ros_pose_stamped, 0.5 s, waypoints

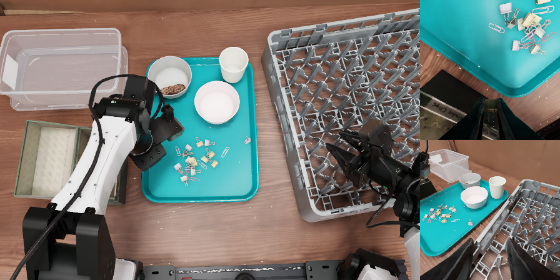R 272 -206 204, 69 60 -40, 65 -76 -2, 39. L 282 209 109, -2 1 -100, -79 -62 1, 16. Camera 61 61 906, 30 0 -95, -3 -100 -1
right_pose: {position: {x: 0.2723, y: -0.2061, z: 0.2039}, orientation: {x: -0.786, y: -0.286, z: -0.511, w: 0.196}}
right_gripper: {position: 0.0388}
left_pose: {position: {x: 0.2824, y: 0.2089, z: 0.1094}, orientation: {x: -0.899, y: 0.437, z: 0.009, w: 0.001}}
left_gripper: {position: 0.0156}

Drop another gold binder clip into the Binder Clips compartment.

right_pose: {position: {x: 0.2722, y: -0.2059, z: 0.2041}, orientation: {x: -0.786, y: -0.287, z: -0.512, w: 0.196}}
right_gripper: {position: 0.0398}
left_pose: {position: {x: 0.2994, y: 0.2846, z: 0.1241}, orientation: {x: -0.967, y: 0.256, z: 0.002, w: -0.002}}
left_gripper: {position: 0.0114}
